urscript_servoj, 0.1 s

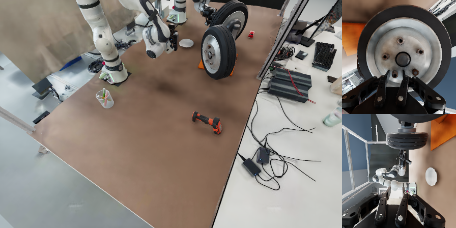R joints 46 -2 -16 -158 116 101 -69, 285 -97 262, -3 100 0, 0 0 -100, 40. L joints 50 20 -72 -155 -165 113 44, 511 245 227, 84 -55 -1, 48 72 50, 42. Camera 853 -1130 863, -29 48 -83, 87 50 -2
servoj([0.7966, -0.0262, -0.2814, -2.7517, 2.0307, 1.7685, -1.2097]) # right
rq_move(139) # right
servoj([0.8783, 0.3483, -1.2569, -2.7136, -2.8825, 1.9741, 0.7653]) # left
rq_move(133) # left

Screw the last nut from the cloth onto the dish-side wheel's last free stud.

rq_move(138) # right
servoj([0.8793, 0.3433, -1.2672, -2.7152, -2.8724, 1.9717, 0.7479]) # left
